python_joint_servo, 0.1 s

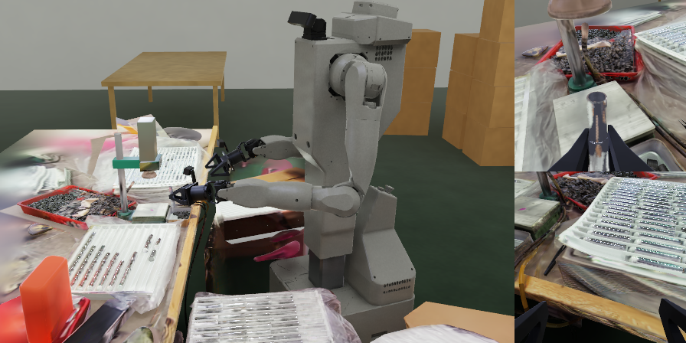R joints 31 -3 -4 125 -4 -26 1, 447 -250 91, 93 -1 -37, -1 -100 1, 89. L joints 9 13 -28 -90 8 13 12, 652 -21 91, 78 -59 -21, -62 -78 -10, 15. Camera 950 1770 840, -31 -89 -34, -94 33 0
right.servo_j([0.537, -0.054, -0.064, 2.182, -0.065, -0.457, 0.011])
right.gripper.move(0.089)
left.servo_j([0.161, 0.235, -0.483, -1.578, 0.136, 0.230, 0.216])
left.gripper.move(0.015)

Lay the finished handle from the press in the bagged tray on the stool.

right.gripper.move(0.090)
left.servo_j([0.169, 0.338, -0.480, -1.626, 0.117, 0.296, 0.283])
left.gripper.move(0.000)
